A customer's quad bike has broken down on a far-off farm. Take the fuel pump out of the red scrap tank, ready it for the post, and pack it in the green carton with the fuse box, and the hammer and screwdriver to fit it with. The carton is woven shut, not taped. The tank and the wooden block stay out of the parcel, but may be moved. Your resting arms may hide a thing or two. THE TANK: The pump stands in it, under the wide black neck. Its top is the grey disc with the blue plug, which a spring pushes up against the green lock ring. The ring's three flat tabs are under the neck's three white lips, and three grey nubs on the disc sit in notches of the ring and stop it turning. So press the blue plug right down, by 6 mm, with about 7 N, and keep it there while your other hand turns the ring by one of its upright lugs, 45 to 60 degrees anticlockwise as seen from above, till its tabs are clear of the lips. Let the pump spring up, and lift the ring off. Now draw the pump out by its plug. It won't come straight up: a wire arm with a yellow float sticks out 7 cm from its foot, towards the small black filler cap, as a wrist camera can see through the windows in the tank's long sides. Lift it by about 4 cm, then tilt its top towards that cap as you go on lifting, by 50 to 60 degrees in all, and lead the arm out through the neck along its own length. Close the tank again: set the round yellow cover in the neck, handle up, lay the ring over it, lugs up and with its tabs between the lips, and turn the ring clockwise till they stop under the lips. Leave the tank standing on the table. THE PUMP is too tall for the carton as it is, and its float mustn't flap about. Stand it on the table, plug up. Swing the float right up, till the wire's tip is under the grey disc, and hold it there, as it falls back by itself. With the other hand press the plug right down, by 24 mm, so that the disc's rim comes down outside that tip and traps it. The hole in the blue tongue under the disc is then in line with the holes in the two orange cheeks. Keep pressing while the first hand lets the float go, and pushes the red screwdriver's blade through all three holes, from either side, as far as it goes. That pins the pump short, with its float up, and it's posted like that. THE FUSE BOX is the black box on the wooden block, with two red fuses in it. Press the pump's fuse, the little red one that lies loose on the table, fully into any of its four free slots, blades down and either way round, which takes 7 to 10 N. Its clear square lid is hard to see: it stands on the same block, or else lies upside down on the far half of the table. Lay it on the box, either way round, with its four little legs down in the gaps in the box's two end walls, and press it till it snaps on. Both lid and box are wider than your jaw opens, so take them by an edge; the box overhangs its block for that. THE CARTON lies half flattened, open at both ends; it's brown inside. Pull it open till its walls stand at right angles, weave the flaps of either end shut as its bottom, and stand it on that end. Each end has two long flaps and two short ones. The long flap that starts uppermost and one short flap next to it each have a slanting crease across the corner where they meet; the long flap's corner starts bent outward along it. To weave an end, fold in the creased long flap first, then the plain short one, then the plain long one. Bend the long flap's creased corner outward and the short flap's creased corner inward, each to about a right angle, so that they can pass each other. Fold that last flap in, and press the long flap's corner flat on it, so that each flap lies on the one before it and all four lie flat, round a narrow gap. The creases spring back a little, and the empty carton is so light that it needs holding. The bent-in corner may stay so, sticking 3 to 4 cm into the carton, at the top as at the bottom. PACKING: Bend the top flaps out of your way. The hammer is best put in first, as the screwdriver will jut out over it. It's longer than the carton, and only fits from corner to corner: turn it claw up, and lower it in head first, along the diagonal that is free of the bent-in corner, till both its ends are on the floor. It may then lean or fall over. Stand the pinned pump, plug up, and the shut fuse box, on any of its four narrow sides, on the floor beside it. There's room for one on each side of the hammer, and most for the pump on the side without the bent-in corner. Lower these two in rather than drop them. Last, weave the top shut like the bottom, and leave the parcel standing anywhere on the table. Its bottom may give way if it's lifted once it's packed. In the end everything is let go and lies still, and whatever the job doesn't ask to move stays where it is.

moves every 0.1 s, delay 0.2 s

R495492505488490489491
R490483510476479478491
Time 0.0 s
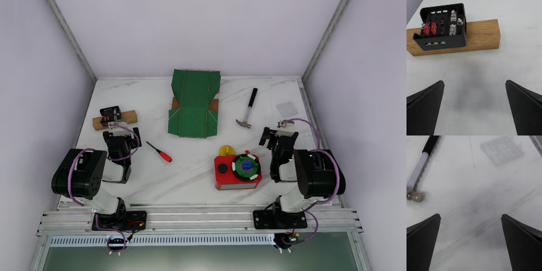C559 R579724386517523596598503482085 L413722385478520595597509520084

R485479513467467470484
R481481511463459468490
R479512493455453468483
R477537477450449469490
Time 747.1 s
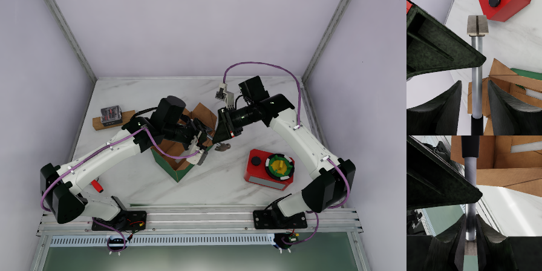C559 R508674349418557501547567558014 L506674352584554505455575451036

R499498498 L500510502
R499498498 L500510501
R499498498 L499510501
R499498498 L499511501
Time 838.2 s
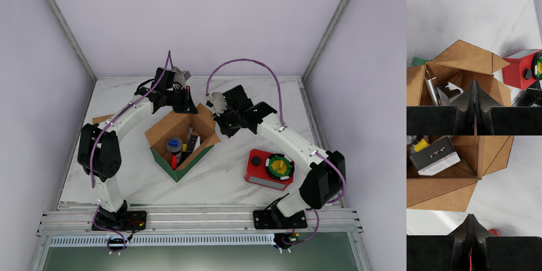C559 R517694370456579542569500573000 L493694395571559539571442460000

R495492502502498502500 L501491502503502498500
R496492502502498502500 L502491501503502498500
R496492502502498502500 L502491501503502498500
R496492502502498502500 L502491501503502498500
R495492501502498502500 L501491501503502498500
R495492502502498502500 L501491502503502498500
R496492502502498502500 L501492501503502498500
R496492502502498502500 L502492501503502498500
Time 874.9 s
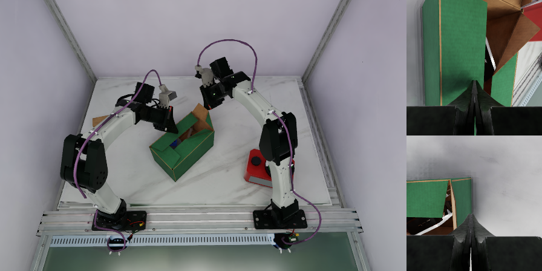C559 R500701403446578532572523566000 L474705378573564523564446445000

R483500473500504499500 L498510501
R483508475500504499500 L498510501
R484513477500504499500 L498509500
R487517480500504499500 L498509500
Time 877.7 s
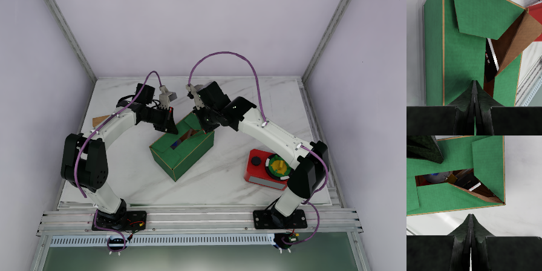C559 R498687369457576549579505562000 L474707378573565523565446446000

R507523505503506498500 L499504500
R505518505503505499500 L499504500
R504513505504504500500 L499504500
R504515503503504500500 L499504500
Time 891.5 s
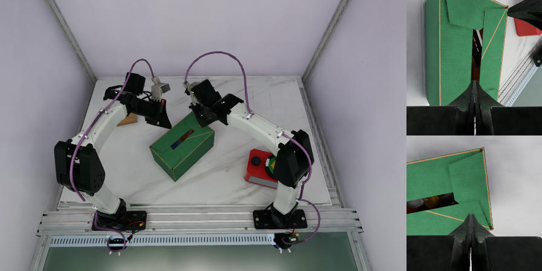C559 R496696383465577553583499556000 L469693376572565522565446446000

R496487501503500502500
R497486502503501503500
R497486502503501503500
R497486502503501503500
R497486502503501503500
R497486502503501503500
R497486502503501503500
R497486502503501502500
R497486502503501503500
R497486502503500503500
R497486502503500503500
R497486502503500503500
R497486502503501502500
R497486502503501502500
R497486502503501503500
R497486502503500503500
R497486502502500503500
R523484496504506504515 L476495494508490508523
R549481490506512505515 L451491488515480515523
R572479482508517506530 L428487482521470521540
R584469483511521508517 L417485485524464524526
R582463488515523509527 L415491490523460524532
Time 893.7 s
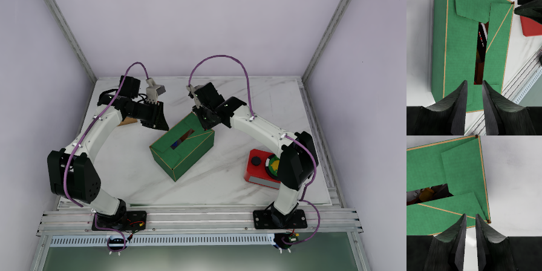C559 R503698379468579552584499554017 L462691373567567533572454447024

R579470489515523508516 L414499492519457524517
R579480487513522505523 L415503493517455522510
R580485486511522504513 L417499493516455520500
R580485485511521503511 L440500499511466514500
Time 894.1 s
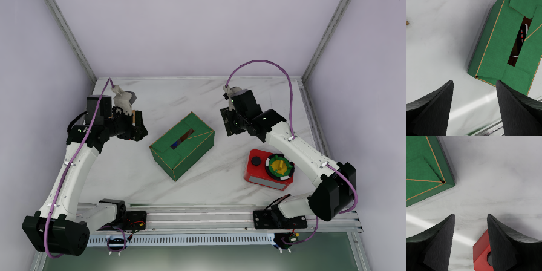C559 R530691374475571566594500535047 L439683365536563569593483467058

R580485484511520502500 L461502504506477509500
R576488482510518500500 L479506509501487504500
R570492481508515499500 L487510509499491502500
R542497485504507499500 L490511508498492501500
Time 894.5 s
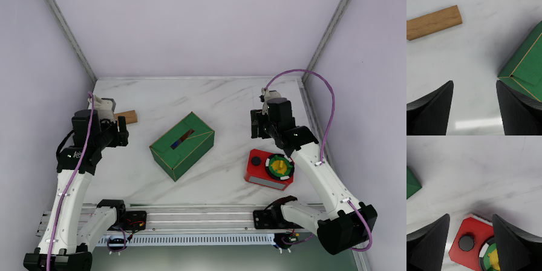C559 R556686370492563578600501510059 L424679361508554584600498491058

R518501491 L492510507498493501500
R498503496500496500500 L493510507498494501500
R494504497499495500500 L494510507498494501500
R496504497499497500500 L494510507498494501500
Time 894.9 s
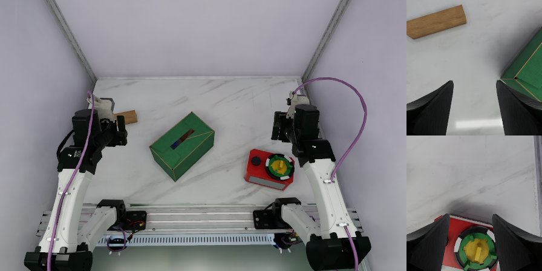C559 R572684366503558582600500496060 L423680362506554584600499494058

R496504498 L494510507498495501500
R497503498 L494509507498495501500
R497503498 L494510507498495501500
R497503498 L495510507498495501500
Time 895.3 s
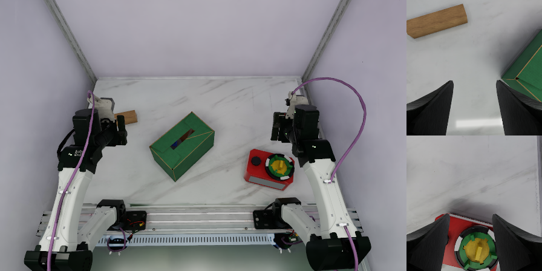C559 R572684366502558581600500498060 L422681362505555583600499494058

R497503498 L495509507498495501500
R497503498 L495510507498495501500
R497503498 L494510507498495500500
R497503498 L494509506498495500500
R498501499 L495509506498495500500
R498499499 L495509506498495501500
R499498500 L495509506498495501500
R499498500 L495509506498495500500
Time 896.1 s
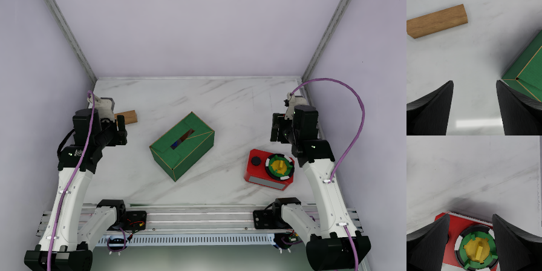C559 R571685366501559581600500499060 L422681362505555583600499494058

R499498500 L495509506498495500500
R499498500 L495509506498495500500
R499498500 L495509506498495500500
R499498500 L495509506498495500500
R499498500 L495509506498495500500
L495509506498495500500
L495509506498495500500
L496508505498496501500
R501498500 L496505504499497501500
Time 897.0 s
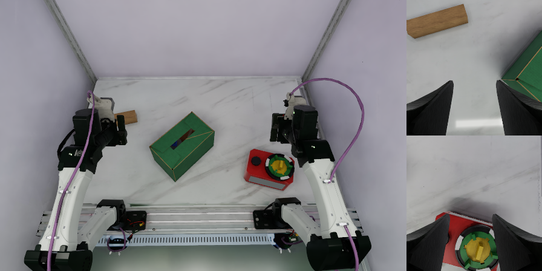C559 R571685366500559581600500499060 L422681362505555583600499495058

L498502503
L499501502
hold
hold
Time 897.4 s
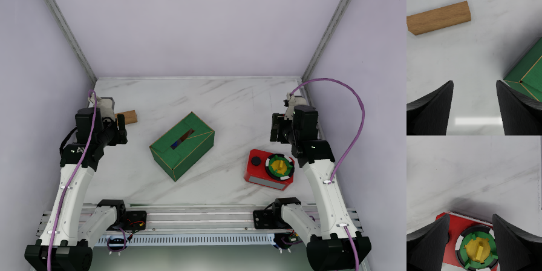C559 R571685366500559581600500500060 L421683363502557582600500498058

hold
hold
hold
hold
hold
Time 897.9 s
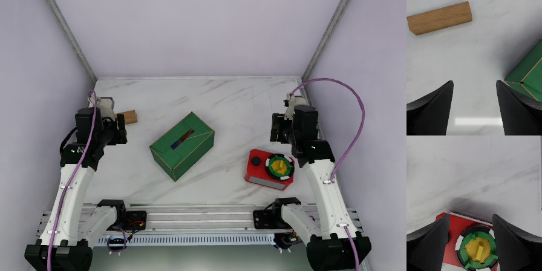C559 R571685366500559581600500500060 L421683364501557582600500499058

hold
hold
hold
hold
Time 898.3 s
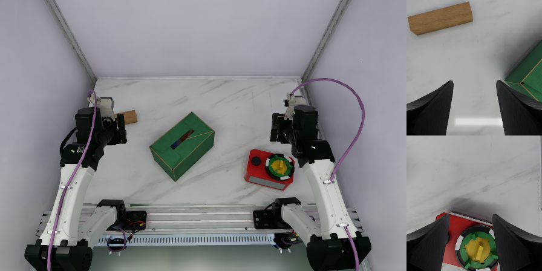C559 R571685366500559581600500500060 L421683364501557582600500499058

hold
hold
hold
hold
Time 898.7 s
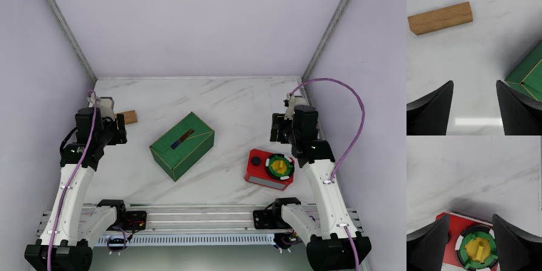C559 R571685366500559581600500500060 L421683364501557582600500499058

done
